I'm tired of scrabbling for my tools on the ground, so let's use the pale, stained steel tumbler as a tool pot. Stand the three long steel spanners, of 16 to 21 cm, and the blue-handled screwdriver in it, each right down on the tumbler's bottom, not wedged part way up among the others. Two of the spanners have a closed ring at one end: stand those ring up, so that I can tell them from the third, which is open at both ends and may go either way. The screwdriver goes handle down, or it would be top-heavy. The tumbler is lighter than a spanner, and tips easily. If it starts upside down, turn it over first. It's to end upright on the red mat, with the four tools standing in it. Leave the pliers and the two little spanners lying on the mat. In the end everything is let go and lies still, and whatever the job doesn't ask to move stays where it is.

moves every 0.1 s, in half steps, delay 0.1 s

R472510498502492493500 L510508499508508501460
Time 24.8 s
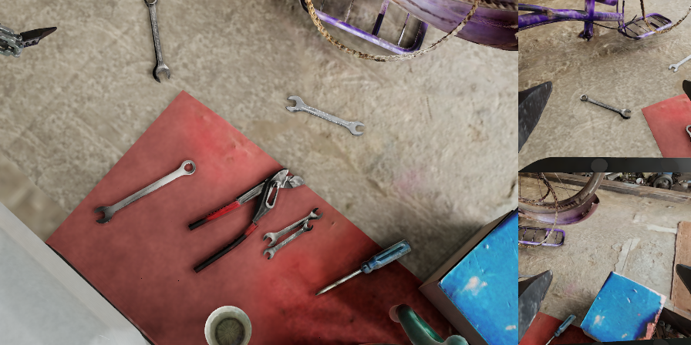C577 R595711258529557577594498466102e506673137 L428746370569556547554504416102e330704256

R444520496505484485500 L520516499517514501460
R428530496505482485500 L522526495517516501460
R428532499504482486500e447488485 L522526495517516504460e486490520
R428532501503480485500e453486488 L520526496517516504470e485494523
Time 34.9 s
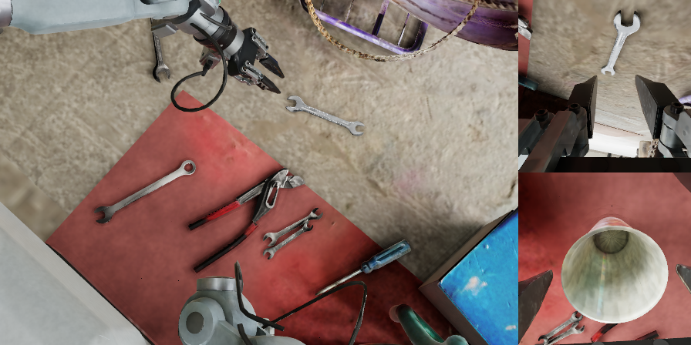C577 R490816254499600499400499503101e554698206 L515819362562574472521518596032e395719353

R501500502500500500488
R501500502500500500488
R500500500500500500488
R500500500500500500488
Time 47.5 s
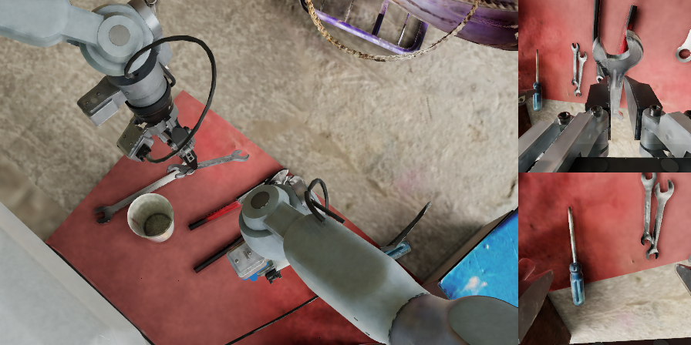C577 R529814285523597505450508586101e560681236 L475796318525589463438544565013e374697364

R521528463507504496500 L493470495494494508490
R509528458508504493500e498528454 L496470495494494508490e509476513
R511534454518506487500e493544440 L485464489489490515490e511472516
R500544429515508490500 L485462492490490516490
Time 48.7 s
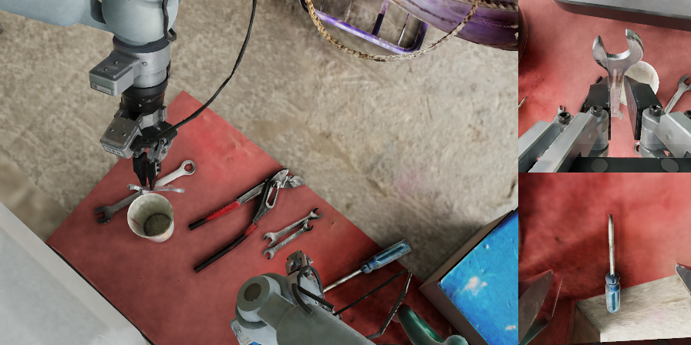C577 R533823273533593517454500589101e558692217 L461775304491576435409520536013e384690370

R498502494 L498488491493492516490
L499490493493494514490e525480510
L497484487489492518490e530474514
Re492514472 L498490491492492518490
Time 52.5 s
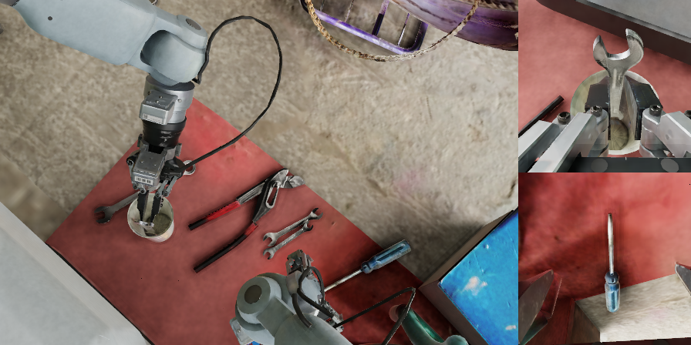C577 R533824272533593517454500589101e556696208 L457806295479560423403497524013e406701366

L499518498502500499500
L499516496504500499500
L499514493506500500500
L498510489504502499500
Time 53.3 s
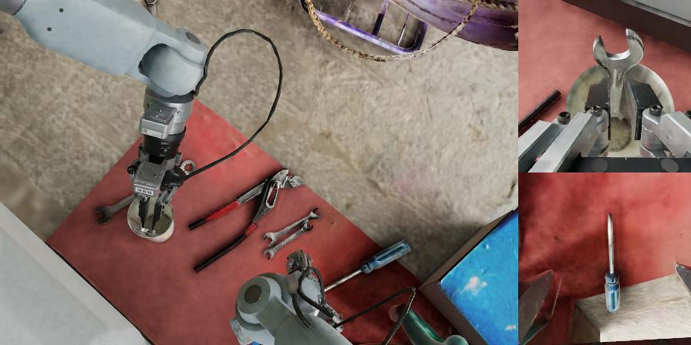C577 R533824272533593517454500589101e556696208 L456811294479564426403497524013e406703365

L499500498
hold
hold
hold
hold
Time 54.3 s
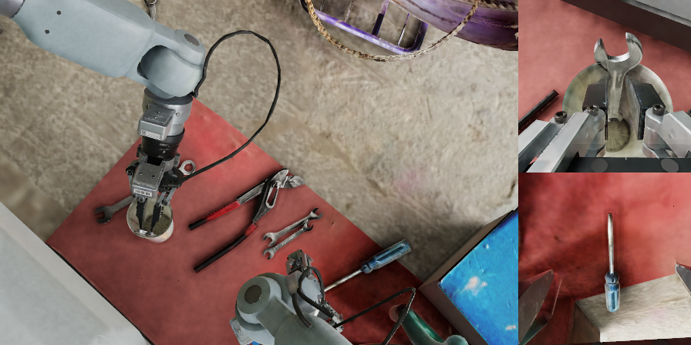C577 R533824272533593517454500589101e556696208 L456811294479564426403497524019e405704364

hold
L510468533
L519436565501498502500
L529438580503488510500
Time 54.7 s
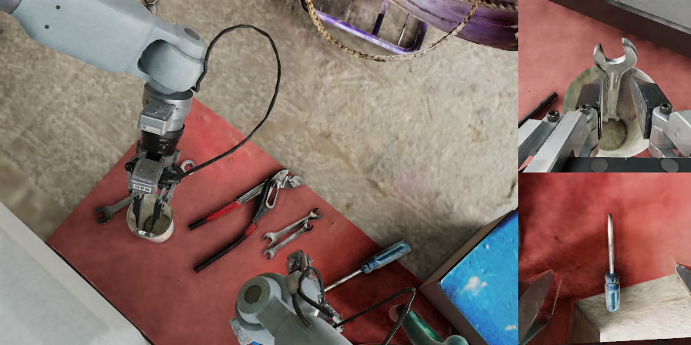C577 R533824272533593517454500589101e556696208 L457805299479564426403495524022e405701366

L527452572504482517500
L517486554505478522500
L514508538506476526500
L505518525508476528500
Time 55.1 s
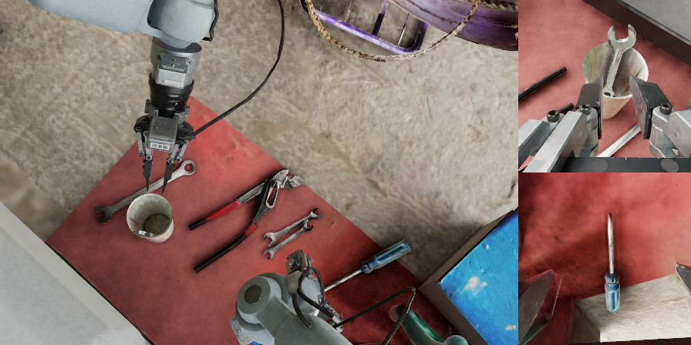C577 R533824272533593517454500589101e556696208 L462800310480563424403479508022e406696368

L504520520506474526500
L503520521508472525500e514488504
L504522520511474525500e515484505
L502520524514474525500
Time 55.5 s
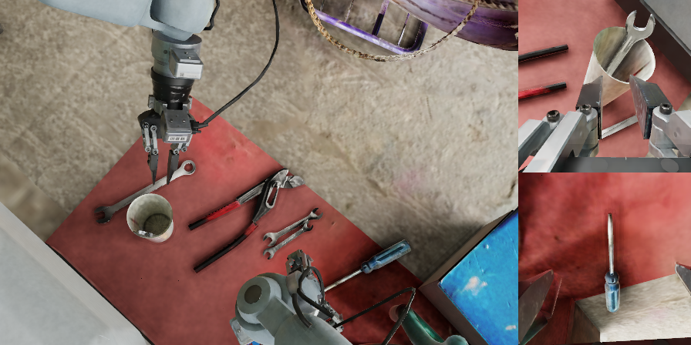C577 R533824272533593517454500589101e556696208 L463803313484563424407463490022e407696368

L507520520514472522500
L503518519514472520500
L503516516514472517500
L500514513514472517500
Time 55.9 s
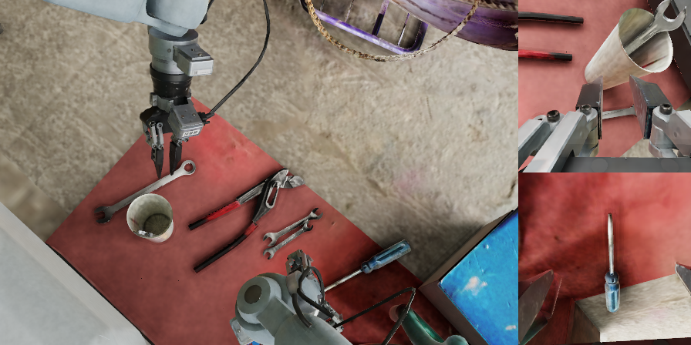C577 R533824272533593517454500589101e556696208 L464808318490569429421451464022e406695369

L501514510516472515500
L502514509516470513500
L502512506515470511500
L500510503515470511500
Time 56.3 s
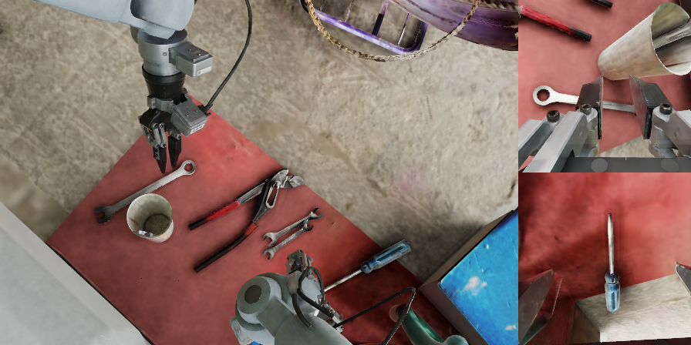C577 R533824272533593517454500589101e556696208 L465811321498577436437449441022e400693370

L499510498515470511500
L497510497515470511500
L497510497515470511500
L497510497513470510500
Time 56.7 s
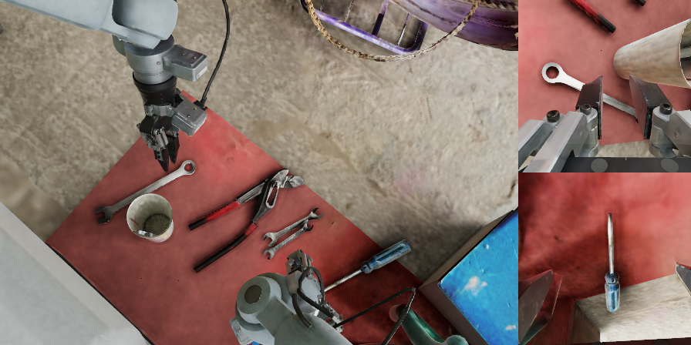C577 R533824272533593517454500589101e556696208 L466814323505584447458453422022e392693370

L498510494513470510500
L496510493513470512500e487496500
L498508491513470512500e516472513
L493510501516474515500
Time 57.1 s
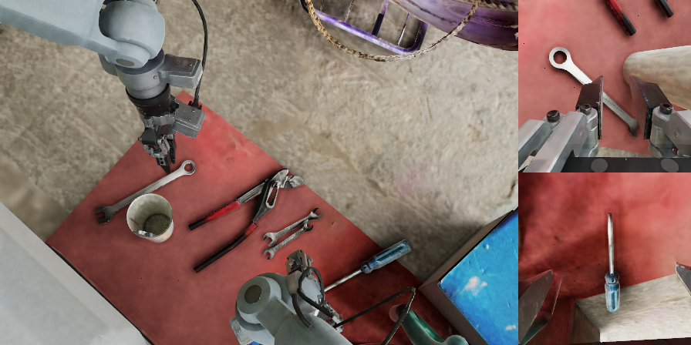C577 R533824272533593517454500589101e556696208 L466817323510590457484459410022e389693369

L491510502514474517500
L494510500514474517500
L494510500516474518500
L496508498514476520500e542494503
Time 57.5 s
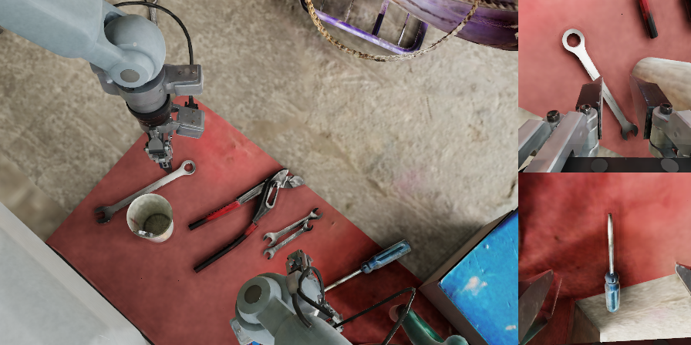C577 R533824272533593517454500589101e556696208 L465819324506594468506467406022e395689371

L494508500513476521500e547496502
L497510505514476522500
L497510505514478522500
L501512504512478524500e569498494
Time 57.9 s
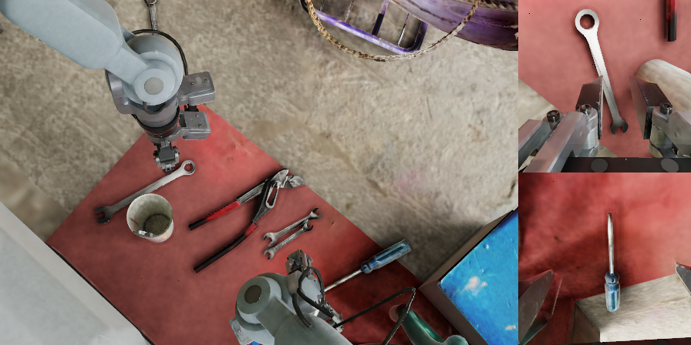C577 R533824272533593517454500589101e556696208 L464821324495597477529479406022e404690371

L501512504514478525500e583492492
L502510517518482527500
L499510517516480528500
L502508511510488515500
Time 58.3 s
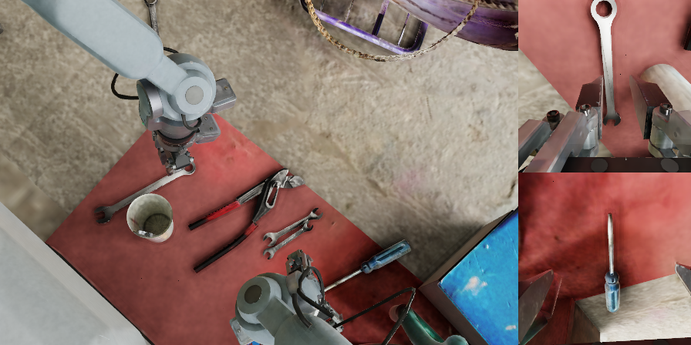C577 R533824272533593517454500589101e556696208 L463823324479597484546496412022e417690369

L501506507e517496496
L495502504e508492501
hold
hold
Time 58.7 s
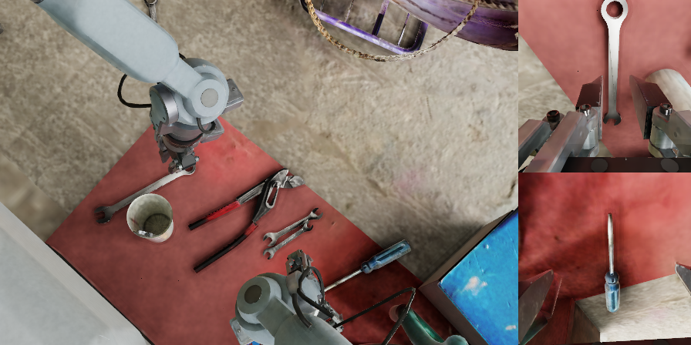C577 R533824272533593517454500589101e556696208 L463824325476596486549500413022e422690367

hold
hold
L495528497500500500509
L491550492500500500509
L482556492498500501506
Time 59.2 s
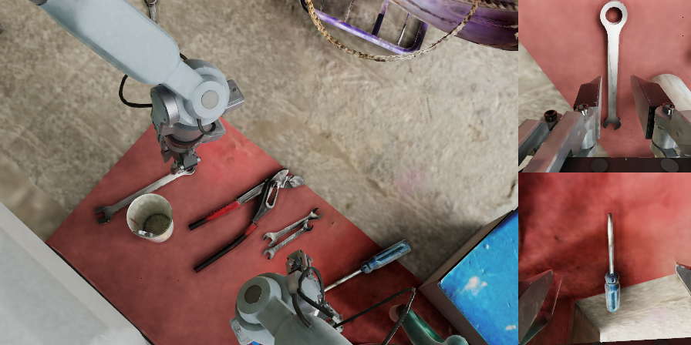C577 R533824272533593517454500589101e556696208 L463828324476596486549500413029e423692366

L488540495
L492532499e523504490
L493528498e529500491
L494524505
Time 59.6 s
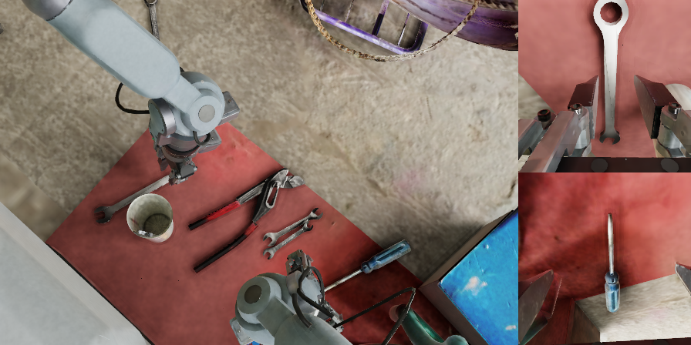C577 R533824272533593517454500589101e556696208 L462835323476596485549499413030e425696364

L495520507
L494518500
L494512500e516496494
L496512498e522494495
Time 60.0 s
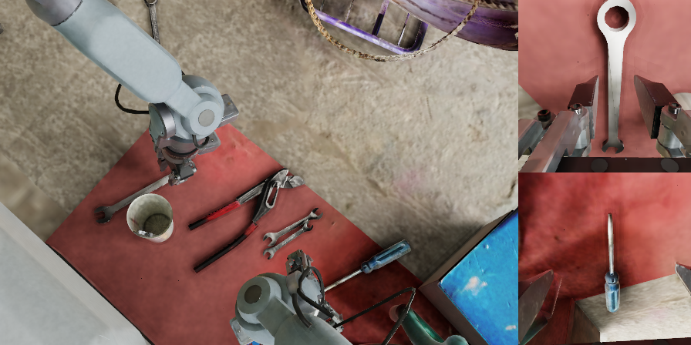C577 R533824272533593517454500589101e556696208 L461839323476596485550499413030e428697363

L498512504
L497514505
L497512503
L496508498
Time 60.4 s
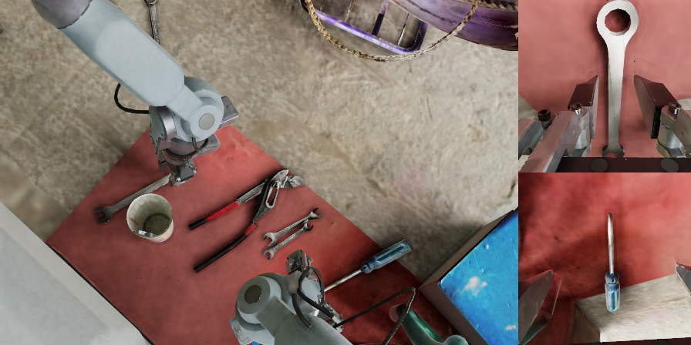C577 R533824272533593517454500589101e556696208 L461841323476596486549499413030e430696362

L497504500
hold
hold
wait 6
L499502498500500500471
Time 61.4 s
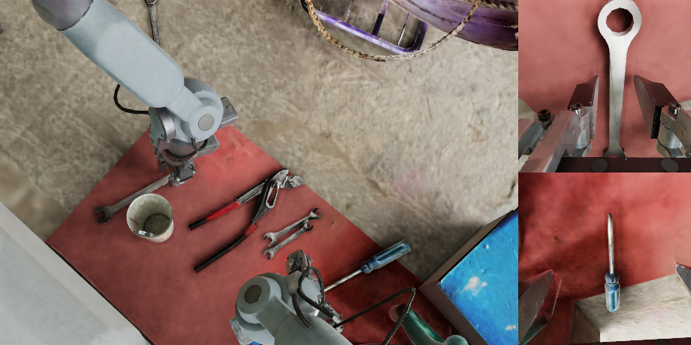C577 R533824272533593517454500589101e556696208 L461841323476596486549499413030e430697361

L500504500500500500471
L500504500500500500482
L500502500500500500490
L500502500500500500490
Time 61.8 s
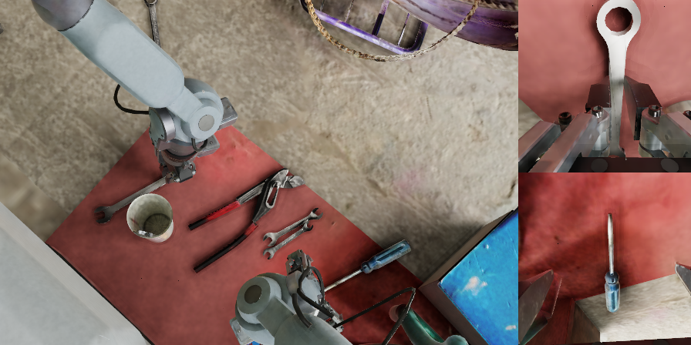C577 R533824272533593517454500589101e556696208 L460842323476596486549499413012e428695363

L500502500500500500490
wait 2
L501456502502504493490
L502410506501506486490
L505396509500512476490
L505408509503516466490
L497416500500516466490
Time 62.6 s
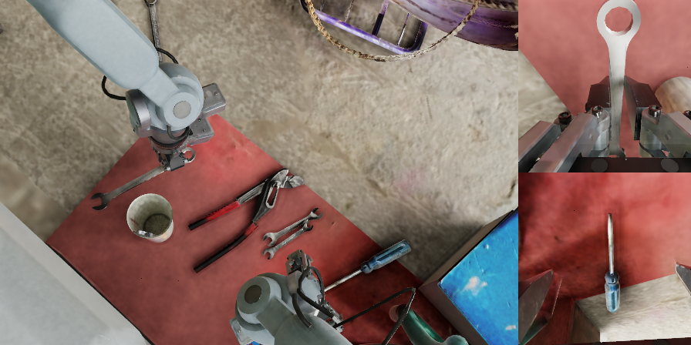C577 R533824272533593517454500589101e556696208 L462825327492599490541494409012e418683370

L497420497500514466490
L504420499501514465490
L502418496501514467490
L505418496503514466490e389464503
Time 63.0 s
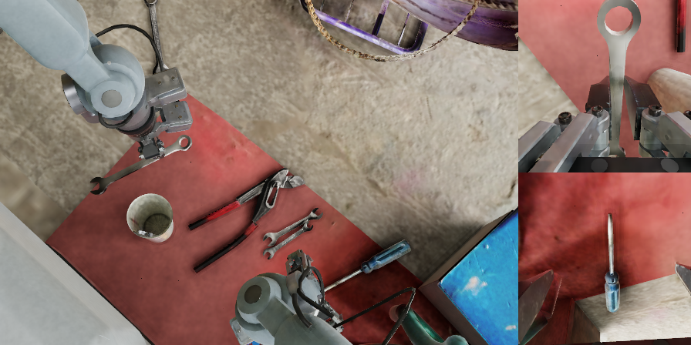C577 R533824272533593517454500589101e556696208 L462809328515598492529487405012e398672375

L510418497503512463490e383472495
L512420490501510465490
L516418489504510465490
L515420484506510464490
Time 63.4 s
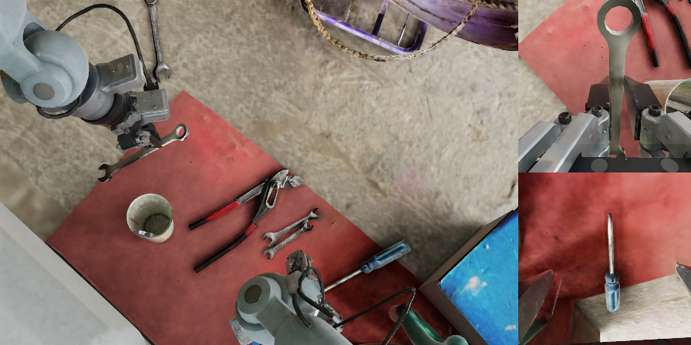C577 R533824272533593517454500589101e556696208 L465793329540591493516486402012e377666373

L516422479506510464490e405490468
L515426469505510466490e413500466
L518428463507508465490
L515434453506510464490
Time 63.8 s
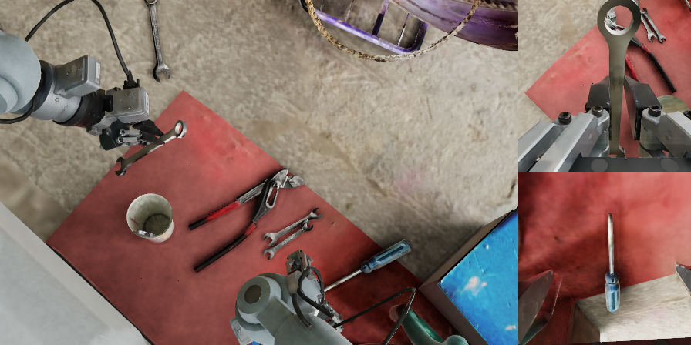C577 R533824272533593517454500589101e556696208 L469778325562578495504490401012e361664368

L505442448505510466490
L497450444504512468490
L493452443503512466490
L484460445500512469490e458508473
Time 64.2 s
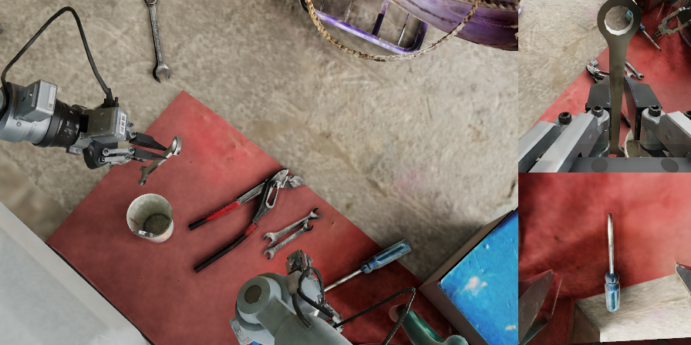C577 R533824272533593517454500589101e556696208 L470766314580559491492495400012e352665363

L481462447500514469490e462508474
L479466457498514467490
L475470461498516467490
L478504477500510482490
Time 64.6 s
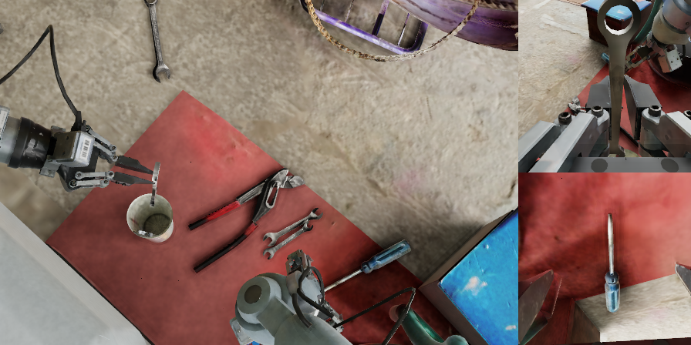C577 R533824272533593517454500589101e556696208 L467758304590540482481498402012e348667360

L486528493499502493490
L496526495
L496520495500502497490
L500512497
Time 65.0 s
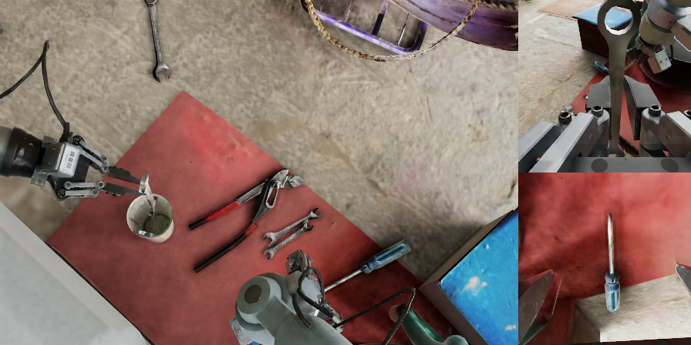C577 R533824272533593517454500589101e556696208 L464762302591534478477499403012e351670362

L500512500499500496490
L500508500e500516497
L499512498500502497490e496514495
L500510500
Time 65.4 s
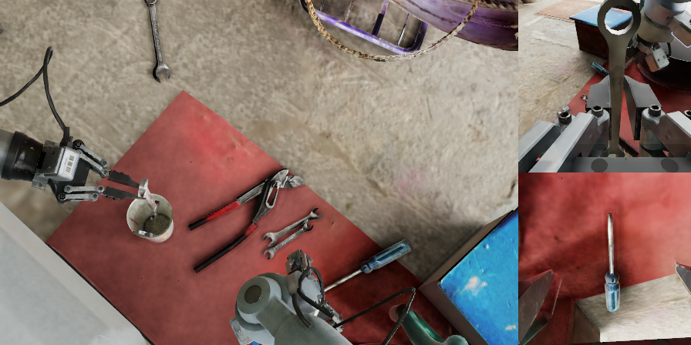C577 R533824272533593517454500589101e556696208 L464765301592532477476499403012e353673363

L500506500
L501498502
L504496502
L504496502
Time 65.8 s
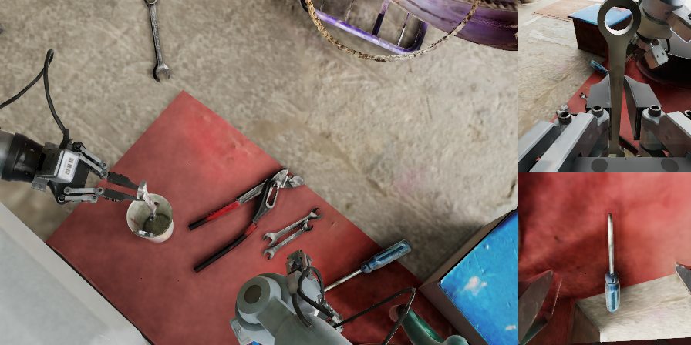C577 R533824272533593517454500589101e556696208 L463766301592532477476500403012e354674363

L504494502
L503496503
L503496503
L501498502
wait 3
L500502497499500498507
L499504493
L496536493
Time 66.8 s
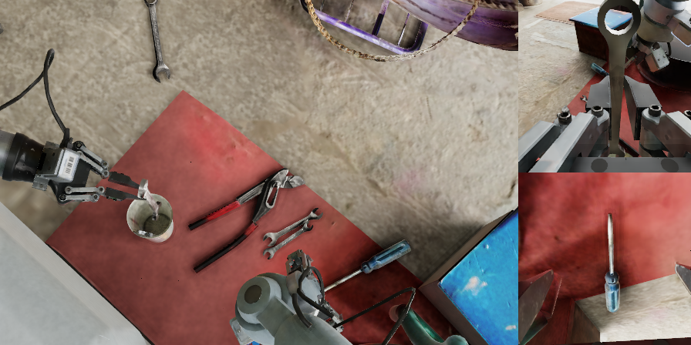C577 R533824272533593517454500589101e556696208 L464766300592531477476499403012e355677363

L496560495
L494578500e526554499
L493580501e518556493
L493566501
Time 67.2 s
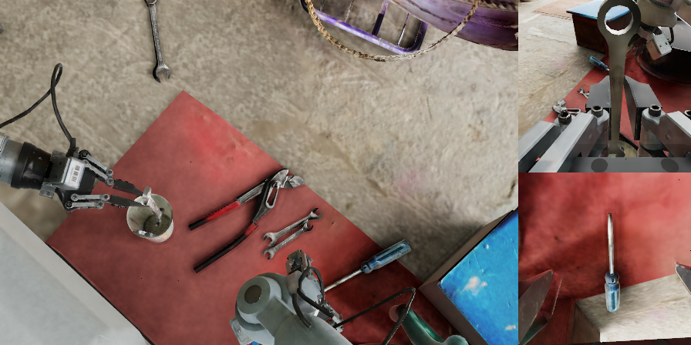C577 R533824272533593517454500589101e556696208 L463779300592530477476499403012e361685364

L496564498
L499570498501500504500
L499558498e504536486
L500546500e493532482
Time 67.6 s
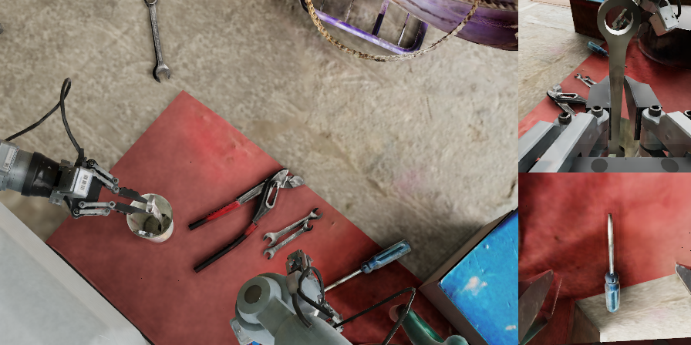C577 R533824272533593517454500589101e556696208 L463789300592531477476499403012e365693363

L498546501
L500534500
L500528500501500504500
L502526499e492514488
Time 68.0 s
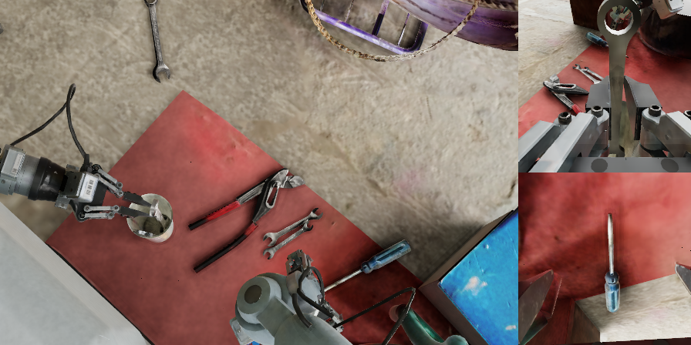C577 R533824272533593517454500589101e556696208 L464797300592533477476499403012e365699360

L502524496503500503500e488516486
L500518500
L503512497501500504500
L507512496501500507500
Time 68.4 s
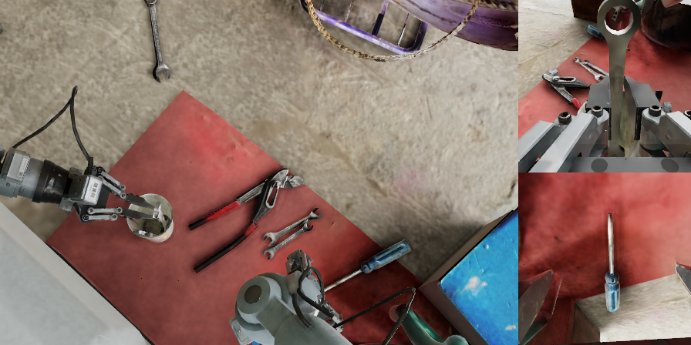C577 R533824272533593517454500589101e556696208 L464801300591535478476500403012e364700359

L510510494502502506500
L509506492501502504500e491504492
L508506493501500504500e487504490
L507506496502498506500
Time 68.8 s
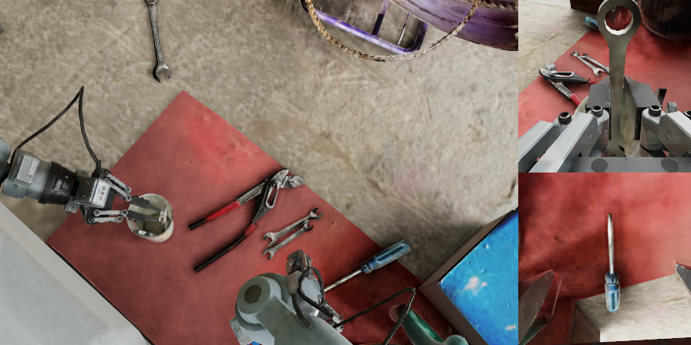C577 R533824272533593517454500589101e556696208 L465803299589539478476501403012e364701358

L505502496
L503500497
hold
hold
